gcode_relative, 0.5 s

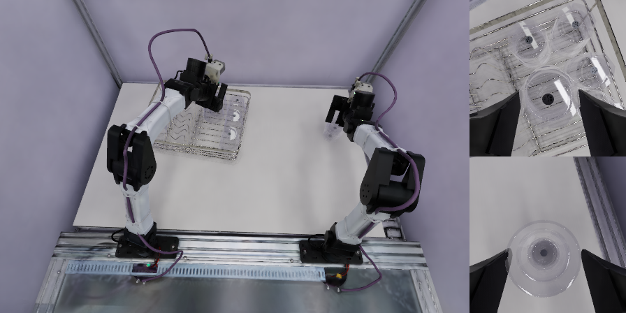R 474 -390 136, 81 -21 -54, -25 -97 0, 89. L 498 109 177, 64 -36 -68, -49 -87 0, 68. Camera -150 14 889, 50 1 -87, 3 -100 1

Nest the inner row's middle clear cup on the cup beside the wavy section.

T1 G91 G1 X-15.9 Y3.3 Z35.3 A0.4 B0.3 C0.1 S89.8
T2 G91 G1 X-8.0 Y-5.8 Z59.6 A-10.7 B2.6 C2.5 S50.0
